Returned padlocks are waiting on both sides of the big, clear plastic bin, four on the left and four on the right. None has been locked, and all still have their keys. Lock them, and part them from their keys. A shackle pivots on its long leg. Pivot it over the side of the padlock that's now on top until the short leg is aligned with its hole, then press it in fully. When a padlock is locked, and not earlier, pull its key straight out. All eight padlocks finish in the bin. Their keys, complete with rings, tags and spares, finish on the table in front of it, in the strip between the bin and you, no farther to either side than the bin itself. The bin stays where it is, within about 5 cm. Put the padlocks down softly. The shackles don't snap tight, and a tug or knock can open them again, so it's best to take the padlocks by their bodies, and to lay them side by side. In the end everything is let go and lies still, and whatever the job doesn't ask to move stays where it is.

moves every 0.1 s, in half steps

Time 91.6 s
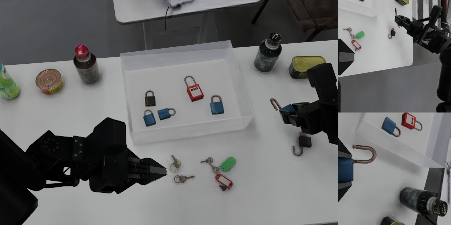C561 R572694357468577555587500550035e612640249 L493654302583556507508500400000e397626230

R403456427515450510490
R405452429515450510490
R403454429513450511490
R405452431513450511490
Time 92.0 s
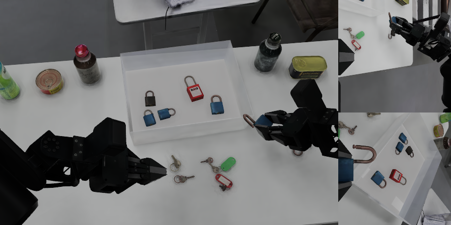C561 R551683343442567546563500578035e620636243 L493654302583556507508500400000e397626230

R403452431511450513490
R403452433508452515490
R402450435508452515490
R402446437508450517490
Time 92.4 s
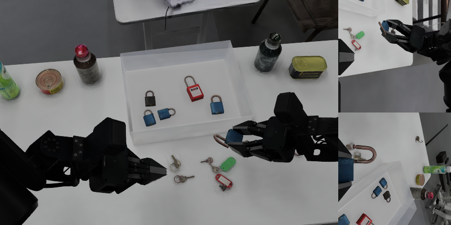C561 R530673328421557524530501595035e622634244 L493654302583556507508500400000e397626230

R402446437508450519490
R406448442504454517490
R409452444502456516490
R436462463503468512490
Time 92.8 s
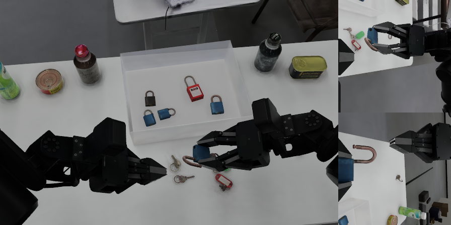C561 R511663315411546497497500600035e617635250 L493654302583556507508500400000e397626230

R460478478501482508490
R483490492502492504490
R494496499
hold
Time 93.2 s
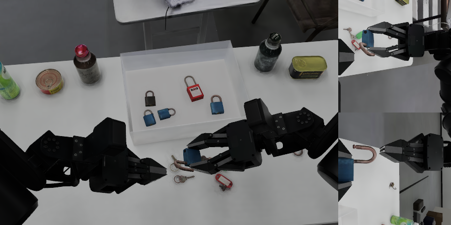C561 R508661313410544493492500600035e615636252 L493654302583556507508500400000e398626230

hold
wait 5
L524520501498498498500
L550540499
L549526495
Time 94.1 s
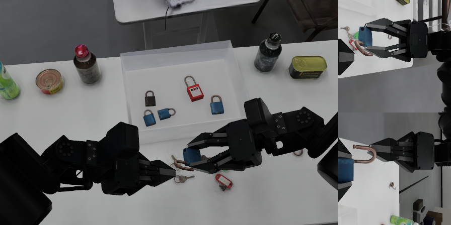C561 R508661314410544493491500600035e615636253 L498658302583556507510499400000e400629232

L534502500
L527472515
L530456519
L522462537
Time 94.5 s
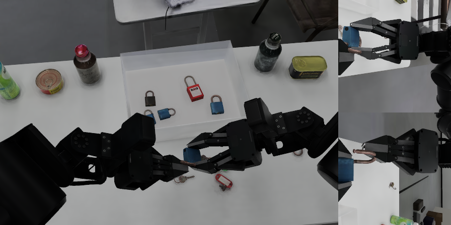C561 R508661314410544493491499600035e615636253 L503654305583555507509498400000e404631237

L513476548
L498496558
L489504563
L490510539
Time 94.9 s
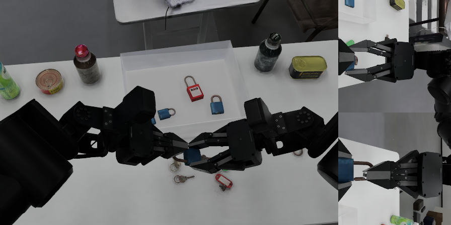C561 R508661314410544493492499600035e615636253 L503653315583555507509499400000e408631244

L494510515
L494506503
L492504501
L477486493
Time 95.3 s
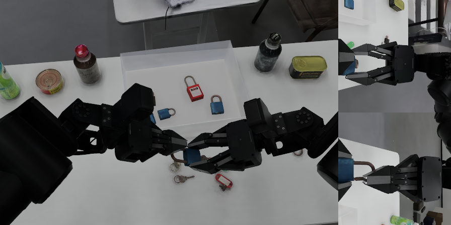C561 R507661314410544492491500600035e615636253 L502653316583555507509499400000e407630244

L461472488
L465490484
L478514480
L500526486
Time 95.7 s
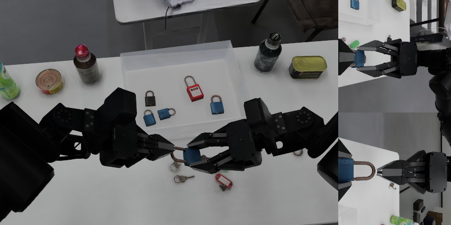C561 R508661314410544492491500600035e615636253 L496652313583555507509499400000e403628240

L516524498
L520518500
L516514498
L508508499
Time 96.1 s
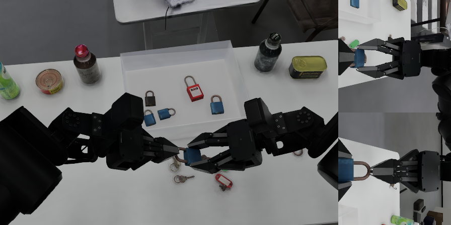C561 R508661314410544493492500600035e615636253 L498655313583555508509500400000e405630240

L504506498
L494502497
L486500497
L468508495
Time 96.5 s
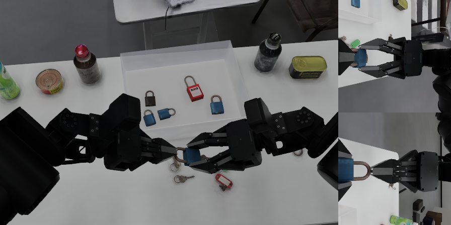C561 R507661314410543492491499600035e615636253 L497655313583555507509500400000e404629239

L458516494
L470514497
L490506499
hold
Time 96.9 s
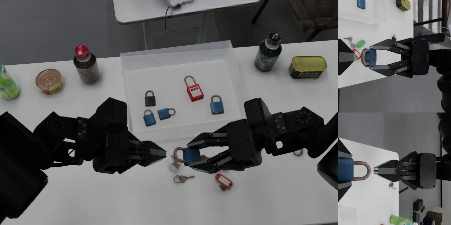C561 R507661314410543492491499600035e614636252 L492657312583555507509499400000e402629235

hold
R498502500499500508490 L498504498501498486514
R494500499498500518490 L494506495505498474508
R492502499495500530490 L490518497504498466515
R492502501494502538490 L494518499502498458510
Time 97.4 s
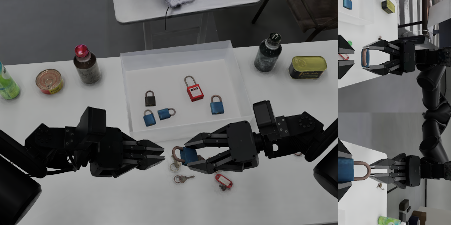C561 R506659313404528491490499600035e612640249 L492657312593536509509502400013e404633230

R492506501494502540490 L508540499501500452525
R492504501494502542490 L520558500501500450520
R492502501494502542490 L528566501501498452512
R490504501494502542490 L530562503501500454500
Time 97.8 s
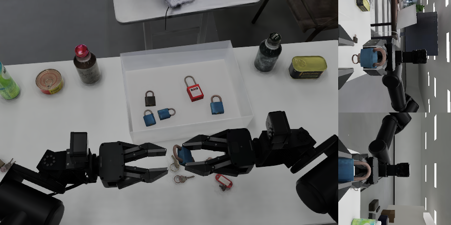C561 R504659313400497491491499600035e602647245 L495666313600501509509502400034e418646228

R490504503494502538490 L526544503501500456500
R492504503494502534490 L523528507501498458500
R496502504495502524490 L517510508501498470500
R496502504496502516490 L515498510502500482500
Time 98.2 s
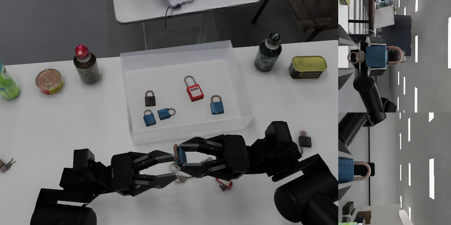C561 R502659313403476491491500600035e591652244 L499672312597476509509501400034e434653232

R500500504499502508490 L523488509503500492500
L539486508
L538488504500500498495
L530492501500502498495
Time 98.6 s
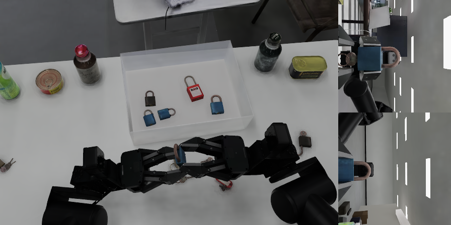C561 R502659313404474492491500600035e590652244 L504670314596473509510501401032e438654233

L516496500500502500474
L508496501500500500476
Re509494509 L504498502500500500486
Re509494509 L502500500500500500488e489494507
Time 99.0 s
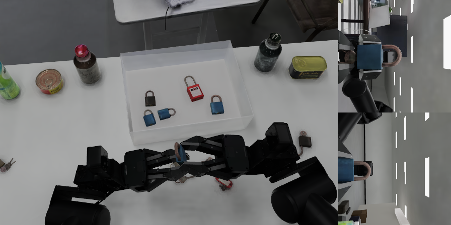C561 R502659314404473492492500600035e590652244 L506669314596473510510501401020e438654233

L502502500500500500488e489494509
L504504500502502502488
L508516501
L510530501
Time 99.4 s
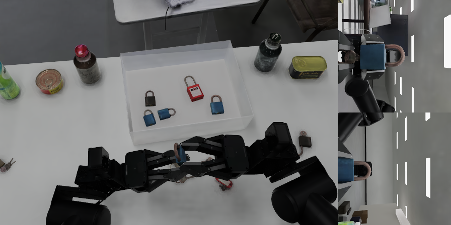C561 R502659313404474492492500600035e591652245 L506672314596473509510501400020e439653236

L514538501
L513538505
R506504515501510494490 L508530505
R511510527501520488490 L499524506500498502490
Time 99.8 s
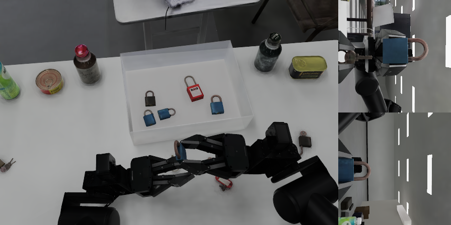C561 R503660316403477497497500600035e593651244 L508679313596474508509501400020e444653239

R527526549499538474490 L486530502497498524490e448492494
R538536573496554461490 L478540498495496544490e400486473
R548540580491562457490 L467542484495500568490
R548538580486566458490 L468538478489500579490
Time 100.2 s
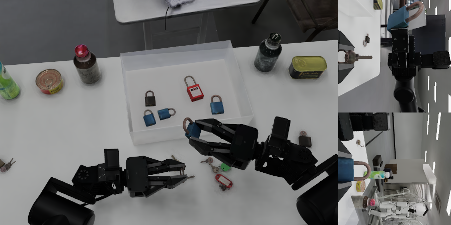C561 R509667331406501533533501594035e603649238 L505688314599505512512500401020e429650235

R546538577480564460490 L464526476491500582490
R546536579476564463490e504498502 L468524476491500584490
R543530583471564467490 L470520481491500582490
R539526585469564471490 L471520485491500582490
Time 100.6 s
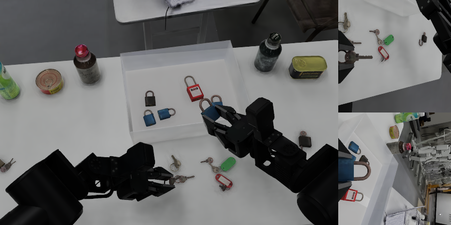C561 R521679348439537570576500565035e604649238 L496696311577563511515499401020e409637235

R537518590466566478490 L491528489493500568490e524490559
R536518592463566484490 L511536493494502552490e548506561
R532528596465558490490 L541554492495502526490
R524538595468550497490 L552568500499502508490
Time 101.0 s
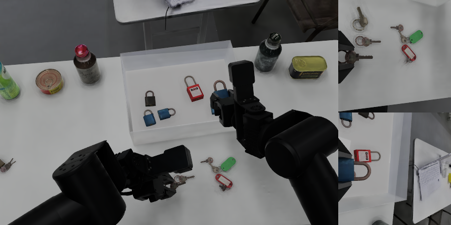C561 R530687366483564575597499523035e579652252 L497704310547588509517501401020e416637246

R510560592482530498490e442458592 L543568497
R496576590492514501490e474448590 L535558492
R506586579496506496490 L523538494
R497578570 L513522493
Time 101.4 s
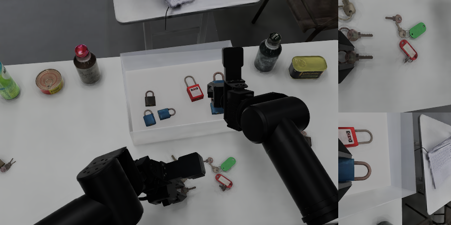C561 R532702384494571571600500508035e569643269 L503715310546588508516500401020e424641248

R493562550 L505510494
R496546534 L503508494
R496524522 L503506494
R508506517501498494490 L503506494
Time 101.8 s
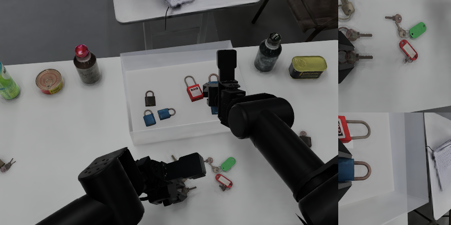C561 R530714391493571570600502507035e560630282 L504715310546588508517500401020e425641248

R505496511 L501504494
R507496507503498494490 L501504494
L500504496
hold
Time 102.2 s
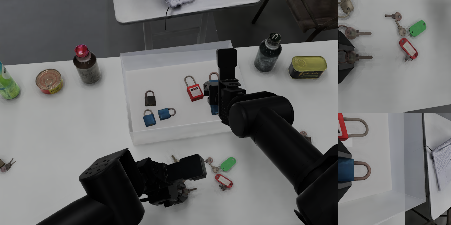C561 R531714392494571570600500508035e558627283 L504716310546588508516500401020e425642248

hold
hold
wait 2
R498500500500498500514 L500500500500500500516
R498500500500500500509 L500498500500500500516
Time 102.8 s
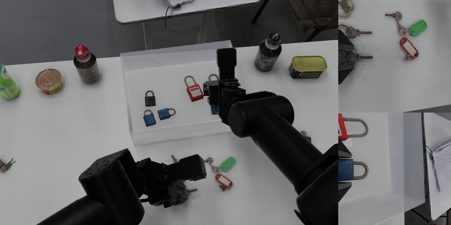C561 R531714392494571570600500508037e558627283 L504716310546588508516500401022e425642248

R501490494500500500506 L498486500500500500512
R501482488 L496474500
R507464469 L483452504500494496500
R505444450 L471438507500486496500
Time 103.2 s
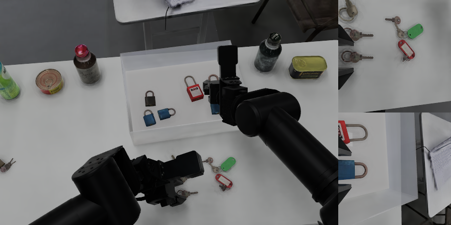C561 R531706389495571571600499508043e572633279 L502709310547588509519499402033e421640245

R507426434e607532457 L432454511505464490500
R504418422e597522456 L404474514506446485500
R501418412504484498500 L372498508504432484500
R492422405508474501500 L370500510510428483500
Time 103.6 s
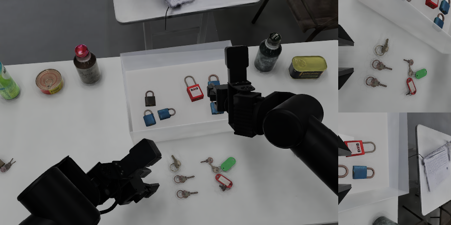C561 R531688373490569572599500514043e593637270 L481703315547581534557502418033e414643229

R489436396514454503490 L367506504510426483500
R476444389517434506490 L365508504512426483500
R481454381519428506486 L367508506514426485505
R477452381521426510490 L367508504515424490505
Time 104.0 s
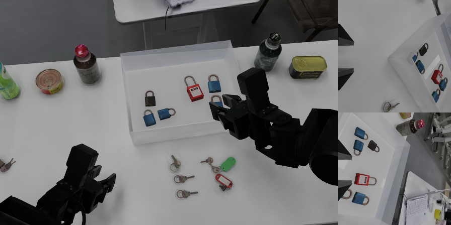C561 R525674351451556567581501559030e615631259 L453703319527571565592502460036e418648205

R479456379517424512486 L369506506517424492500
R477458379515424514490 L369506504517426492500
R478456383512426517486e548460463 L369506506519426496500
R479458381508428519490e529476473 L368506508520426500500
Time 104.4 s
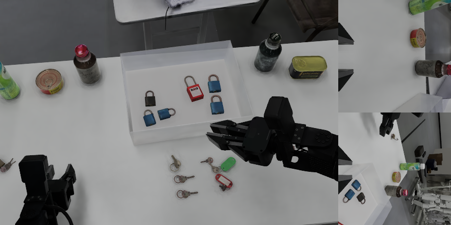C561 R518663326414541532535500594013e629621252 L425703321488559580599501514038e433654196

R481456391504432521491 L370504508520426502500
R483460400502434520500 L370504510518426504500
R489474434500454514493 L374500517517428506505e540518563
R492484461499474508500 L375498519517428508505e517512582
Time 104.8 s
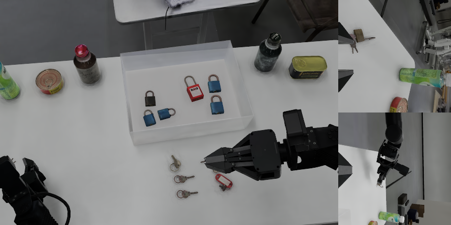C561 R515655309404529497497500600000e629620251 L400703323448549570581501559039e446658202

R496492481500488504500 L395508523513446509500
R498500496 L419518525509460507500
L450520519504478504500
L478516518502494500500e465492528
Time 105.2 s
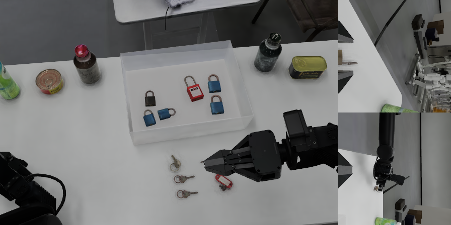C561 R514654307404527492492500600000e629621252 L382707327426541553559500581042e447659217

L491508507e465494506
L494500503
hold
hold
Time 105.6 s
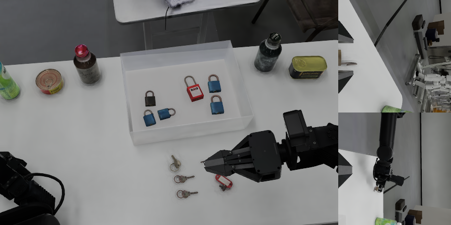C561 R514654306404527492491500600000e629621252 L381707327426541553559500581042e443658218

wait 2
L500514504
L499528506500502500500
L497536506
L495534508e474492519
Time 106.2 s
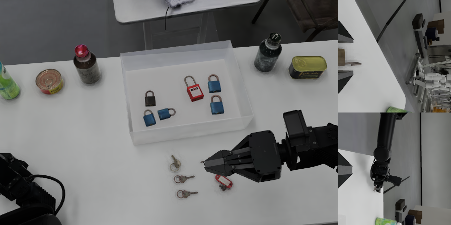C561 R514654306404527492491500600000e629621252 L380713328426541554559499581042e443658221

L497522506e468492513
L496508504
L500502502500502502475
L500502500500500500475
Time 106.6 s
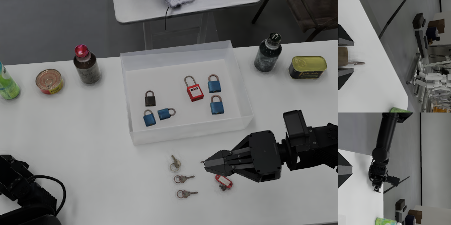C561 R514654306404527492491500600000e629621252 L380715329427541554559500580032e439657222

L500502500500500500484e482494500
L500502500500500500489e478494500
L500490500498502502489
L502478500500500500489
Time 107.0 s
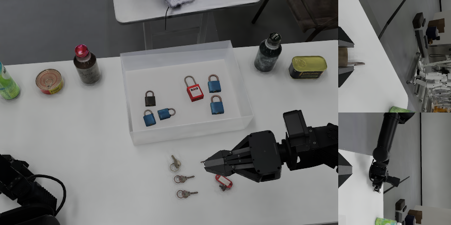C561 R514654306404527492491500600000e629621252 L380713329427541554560500580029e436656221

L512452497502508500490
L527438493502516502490
L564438489504538504490e445484414
L600452487504556504490e436474403
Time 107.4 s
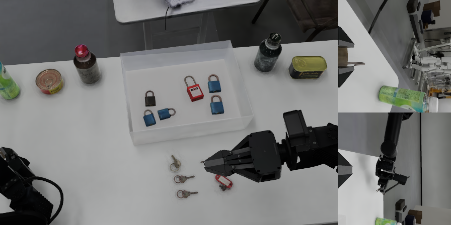C561 R514654306404527492491500600000e629621252 L389700329438537569574499567029e429654209

L619462479501566506490
L627466475504568504490
L627466475504568502490
L627468475504570502490
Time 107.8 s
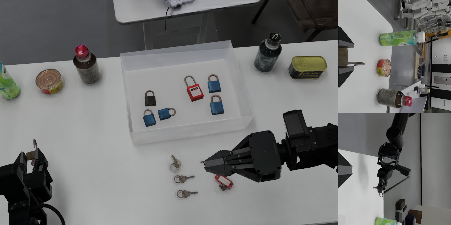C561 R514654306404527492491500600000e629621252 L412692327473533591596500529029e418647195

L625464475506570501490
L625466475504568500490
L625464477504568498490
L625462477506568497490e466474514
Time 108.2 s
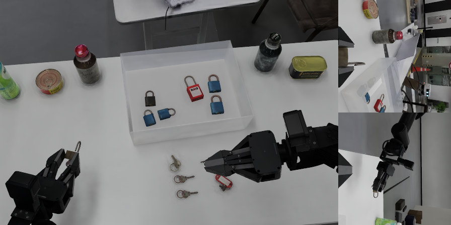C561 R514654306404527492491500600000e629621252 L442682323529527592595500470029e407638194

L623460479506566497490e475484527
L623456483506566497490
L622452485507568495490
L620452487507568493490
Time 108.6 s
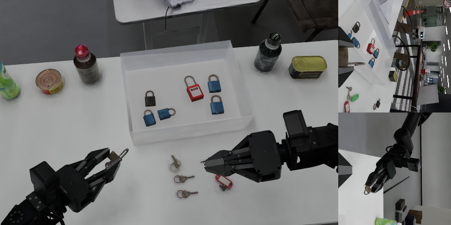C561 R514654306404527492491500600000e629621252 L468673318571522566568500427029e404637203

L618452489505566492490
L620450489505566492490
L616450490505564492490
L612452492503560490490
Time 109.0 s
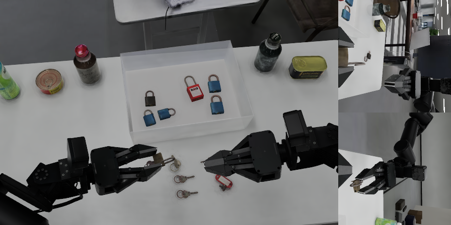C561 R514654306404527492491500600000e629621252 L493664314595517525525500403029e408641220

L581462497503542492490
L552474500503526494490
L524492499500512498490
L510498499
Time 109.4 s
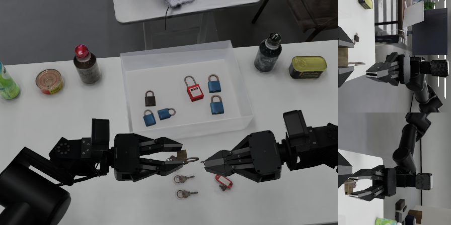C561 R514654306404527492491500600000e629621252 L502660314599514509509501400029e414643230

L500502496
L500502496
L500502496
L500502496
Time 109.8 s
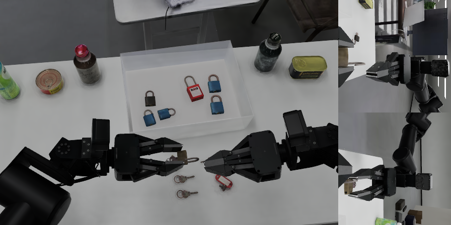C561 R514654306404527492491500600000e629621252 L502660314599514509508501400029e414643230

hold
hold
hold
hold
